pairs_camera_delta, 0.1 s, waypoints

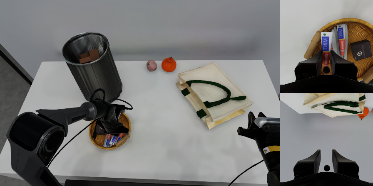R 387 78 606, 14 -63 76, -99 -8 12, 24. L -108 179 808, 7 56 83, -94 -24 24, 15. Camera 851, -8 -54 -84

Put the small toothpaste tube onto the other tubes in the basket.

R: position x=-1 y=+0 z=+0 rotation rx=-0.3 ry=+0.0 rz=-0.7 grip=+1 | L: position x=-15 y=+3 z=+26 rotation rx=+0.8 ry=-1.9 rz=-3.5 grip=-5
